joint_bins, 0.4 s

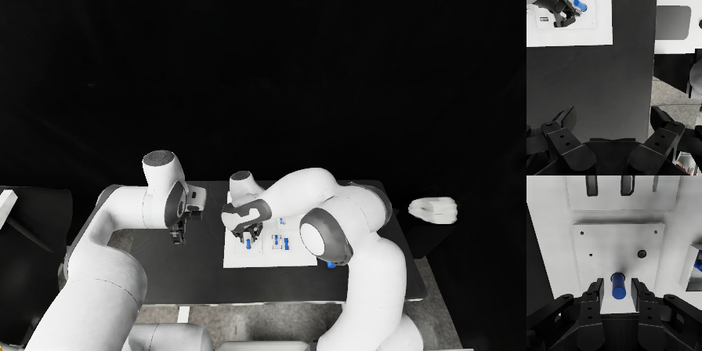R joints 13 26 20 -121 -6 132 -8, 426 52 61, -23 -6 -97, 2 -100 5, 32. L joints 0 -40 -1 -153 0 112 45, 331 247 307, -2 1 -100, -100 1 2, 85. Camera -111 21 1093, 65 -3 -76, -2 -100 2

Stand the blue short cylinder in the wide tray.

128 128 128 128 128 128 128 97 128 128 128 128 128 128 128 255
